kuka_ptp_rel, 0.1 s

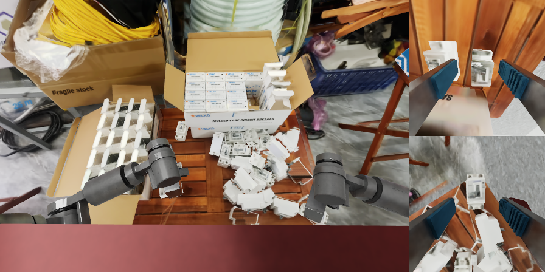R joints 123 -63 19 109 44 -115 13, 156 -373 96, -19 -32 -93, -87 50 0, 67. L joints -98 -101 157 -91 -4 104 7, 243 105 75, -1 0 -100, -96 -26 1, 61. Torso joints 199. Base. Head 0 62. Camera 60 0 782, 47 0 -88, 0 -100 0

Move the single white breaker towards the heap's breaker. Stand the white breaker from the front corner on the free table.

R: GRIP(65.6)
L: PTP_REL {A1 -0.56, A2 -0.84, A3 -2.26, A4 -0.26, A5 1.52, A6 -0.36, A7 -3.48}
L: GRIP(60.0)
